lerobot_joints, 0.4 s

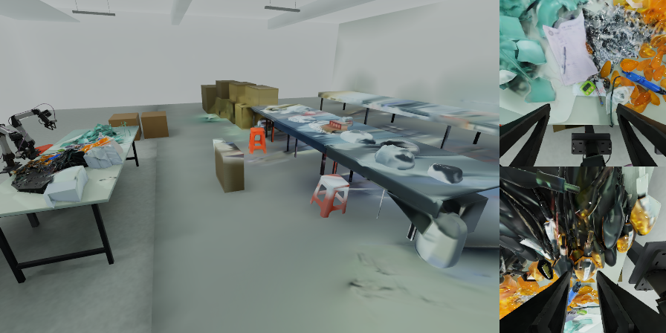R joints -37 91 73 -74 -8 58, 227 -371 142, 5 14 -99, -100 8 -4, 35. L joints 13 75 89 -78 6 11, 277 278 296, 45 0 -89, 1 -100 1, 90. Camera 1726 -3287 1052, 27 88 -39, 95 -30 0
{"right_j1.pos": -36.8, "right_j2.pos": 90.9, "right_j3.pos": 72.8, "right_j4.pos": -74.3, "right_j5.pos": -7.7, "right_j6.pos": 57.5, "right_grip.pos": 39, "left_j1.pos": 13.4, "left_j2.pos": 74.9, "left_j3.pos": 89.5, "left_j4.pos": -78.2, "left_j5.pos": 6.2, "left_j6.pos": 11.0, "left_grip.pos": 100}

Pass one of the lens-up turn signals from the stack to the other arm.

{"right_j1.pos": -37.9, "right_j2.pos": 92.1, "right_j3.pos": 72.1, "right_j4.pos": -75.0, "right_j5.pos": -8.9, "right_j6.pos": 61.2, "right_grip.pos": 38, "left_j1.pos": 13.4, "left_j2.pos": 74.9, "left_j3.pos": 89.5, "left_j4.pos": -78.2, "left_j5.pos": 6.2, "left_j6.pos": 11.0, "left_grip.pos": 100}
